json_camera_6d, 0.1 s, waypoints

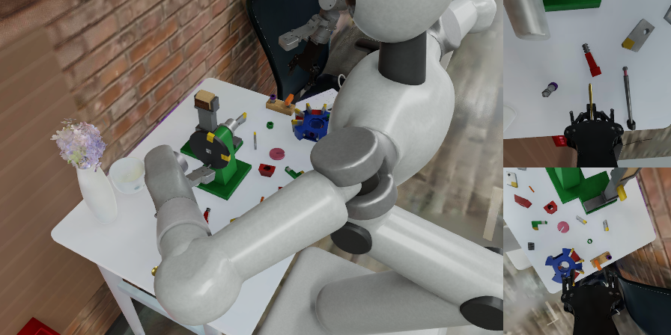R 147 -273 1353, -33 73 60, -61 -65 45, 71. L -180 186 1124, 1 68 73, 87 35 -34, 5. Camera 983, 0 -68 -73
{"right": {"position": [0.147, -0.273, 1.353], "rotation": [-0.719, 0.223, -0.658, -0.613, -0.650, 0.449], "gripper": 0.071}, "left": {"position": [-0.180, 0.186, 1.124], "rotation": [0.488, -0.641, 0.592, 0.873, 0.355, -0.336], "gripper": 0.005}}

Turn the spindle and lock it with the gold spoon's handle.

{"right": {"position": [0.147, -0.274, 1.353], "rotation": [-0.714, 0.227, -0.663, -0.618, -0.649, 0.444], "gripper": 0.071}, "left": {"position": [-0.179, 0.185, 1.124], "rotation": [0.494, -0.648, 0.580, 0.870, 0.362, -0.336], "gripper": 0.000}}
